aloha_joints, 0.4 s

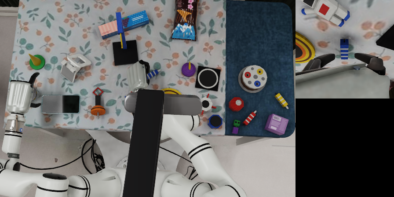R joints 106 -119 5 -73 18 79 -78, 441 12 48, 27 -42 -87, 84 53 1, 37, tips -4 73 130, -2 131 137, -12 91 82, -30 90 78, -49 95 76. L joints -8 -67 0 -90 86 83 9, 350 408 132, 44 -40 -80, 88 1 48, 105, tips 14 36 132, 14 156 141, 22 87 83, 39 88 76, 57 95 71. Camera 70 -19 1449, 20 1 -98, 5 -100 0
[-0.134, -1.172, 0.008, -1.564, 1.495, 1.440, 0.152, 1.00, 0.014, 0.036, 0.132, 0.014, 0.156, 0.141, 0.022, 0.087, 0.083, 0.039, 0.088, 0.076, 0.057, 0.095, 0.071, 1.856, -2.074, 0.096, -1.268, 0.308, 1.383, -1.355, 0.35, -0.004, 0.073, 0.130, -0.002, 0.131, 0.137, -0.012, 0.091, 0.082, -0.030, 0.090, 0.078, -0.049, 0.095, 0.076]

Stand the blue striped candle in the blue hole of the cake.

[-0.134, -1.172, 0.008, -1.564, 1.495, 1.440, 0.152, 1.00, 0.014, 0.036, 0.132, 0.014, 0.156, 0.141, 0.022, 0.087, 0.083, 0.039, 0.088, 0.076, 0.057, 0.095, 0.071, 1.803, -2.129, 0.038, -1.184, 0.262, 1.335, -1.331, 0.33, -0.004, 0.073, 0.130, -0.002, 0.131, 0.137, -0.012, 0.091, 0.082, -0.030, 0.090, 0.078, -0.049, 0.095, 0.076]
